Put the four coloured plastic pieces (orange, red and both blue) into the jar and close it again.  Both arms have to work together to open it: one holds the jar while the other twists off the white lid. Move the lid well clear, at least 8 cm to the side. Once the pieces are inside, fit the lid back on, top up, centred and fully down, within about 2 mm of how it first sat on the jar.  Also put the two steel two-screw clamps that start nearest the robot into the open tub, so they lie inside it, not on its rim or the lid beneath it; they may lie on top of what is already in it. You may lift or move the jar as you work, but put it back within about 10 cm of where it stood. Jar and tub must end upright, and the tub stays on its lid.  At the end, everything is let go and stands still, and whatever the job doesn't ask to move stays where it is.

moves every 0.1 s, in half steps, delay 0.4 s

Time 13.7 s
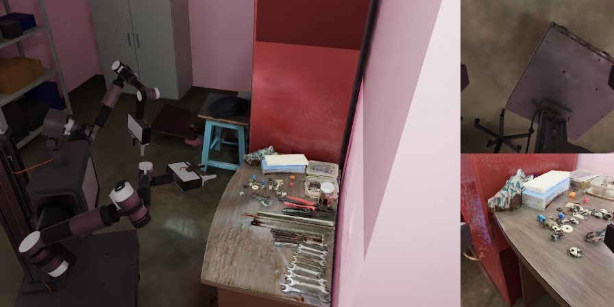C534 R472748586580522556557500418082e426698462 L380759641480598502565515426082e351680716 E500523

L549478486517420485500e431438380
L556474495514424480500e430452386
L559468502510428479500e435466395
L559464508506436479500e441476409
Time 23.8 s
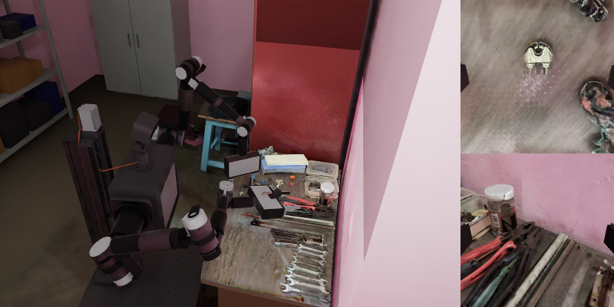C534 R558748538592522532533500405082e480698432 L508775588500600501593500536082e446652632 E500523

L500510500500498500477
L500510498500498500488e517502512
L500510498500498502495e520504514
L500510498
L500510498
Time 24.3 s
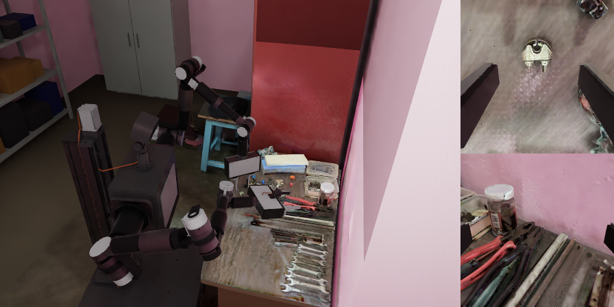C534 R558748538592522532533500405082e480698432 L508775588501600500593499536046e446652632 E500523

L500510498
L500518500
L500524500e521506510
L498524500e523506512
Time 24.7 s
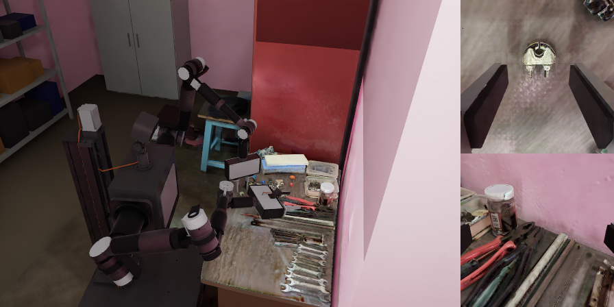C534 R558748538592522532533500405082e480698432 L508777588500600501593500538035e449653633 E500523

L498520498
L500514500
L500512500
L498506500500498500465
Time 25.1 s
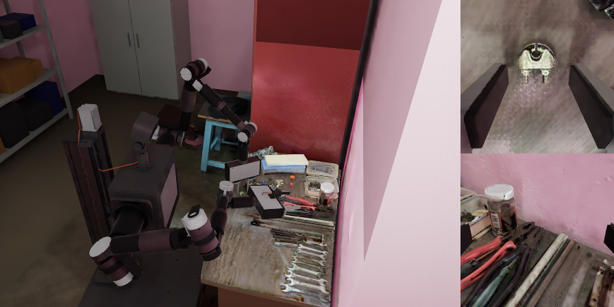C534 R558748538592522532533500405082e480698432 L508781587500600501593500538035e452654633 E500523

L500502500500500500465e505500510
L500500500500500500479e507500511
L498500500500500500479
L500500500500500500479
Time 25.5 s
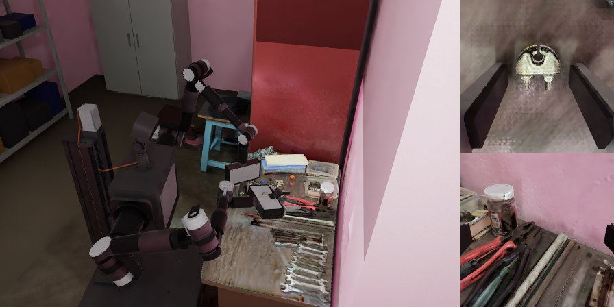C534 R558748538592522532533500405082e480698432 L508784587500600500593500538029e454655633 E500523

L500488500
L500478500
L502474500
L502472500
